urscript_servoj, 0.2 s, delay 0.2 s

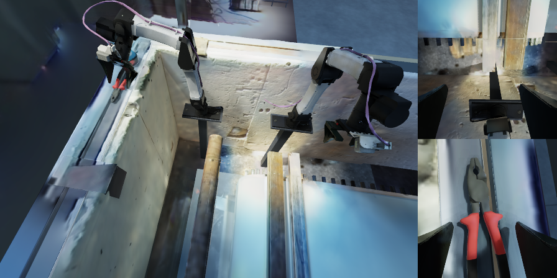R joints -90 97 112 -88 -57 -80, 121 -576 932, 83 -17 -53, -10 -98 15, 76. L joints 11 86 111 -88 4 9, 272 294 928, 46 1 -89, 1 -100 -1, 87. Camera 664 -124 1549, -48 -6 -88, -14 99 1
servoj([-1.5726, 1.6929, 1.9502, -1.5312, -0.9896, -1.4001]) # right
rq_move(34) # right
servoj([0.1906, 1.5003, 1.9410, -1.5440, 0.0735, 0.1610]) # left
rq_move(0) # left

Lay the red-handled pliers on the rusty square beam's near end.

servoj([-1.5714, 1.6995, 1.9563, -1.5406, -0.9736, -1.4010]) # right
rq_move(205) # right
